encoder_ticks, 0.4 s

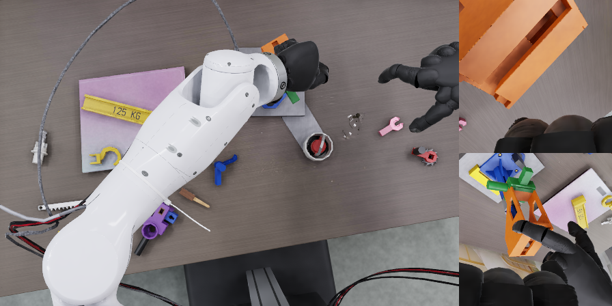R joints -24 -17 36 -92 20 -22 57, 448 -261 390, -40 67 -63, -92 -30 26, 73, tips -18 -96 203, -8 -192 200, -3 -123 118, 10 -123 107, 23 -120 99. L joints 1 -79 10 -61 49 -38 -2, 558 -99 271, 13 5 -99, 37 -93 0, 78, tips -53 93 200, -44 189 201, -27 122 116, -12 121 111, 6 120 104. Camera 347 50 1167, 8 -1 -100, -16 -99 0
1771,1856,2460,1005,2272,1796,2695,73,-18,-96,203,-8,-192,200,-3,-123,118,10,-123,107,23,-120,99,2065,1146,2158,1356,2600,1618,2029,78,-53,93,200,-44,189,201,-27,122,116,-12,121,111,6,120,104

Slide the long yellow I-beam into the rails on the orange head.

1771,1856,2460,1005,2272,1796,2695,75,-17,-97,203,-7,-191,200,-3,-123,118,10,-123,107,24,-120,99,2063,1283,2167,1161,2596,1666,1989,75,-51,95,200,-44,189,201,-27,122,116,-12,121,111,6,120,104
